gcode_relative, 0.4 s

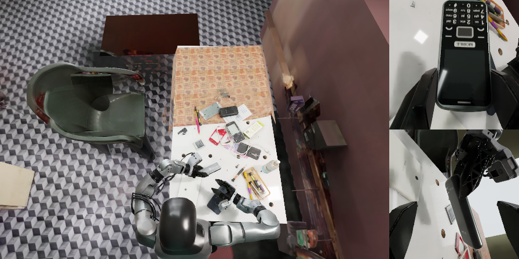R 200 -146 103, 57 82 -10, 40 -17 90, 75. L 266 -96 87, -5 -83 -56, -73 -35 59, 46. Camera 70 -33 1122, 39 -1 -92, -1 -100 1

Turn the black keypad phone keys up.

T1 G91 G1 X-9.0 Y-1.1 Z-4.0 A1.2 B7.5 C-1.5 S76.2
T2 G91 G1 X7.4 Y-13.7 Z-11.8 A3.6 B-7.3 C0.2 S2.2
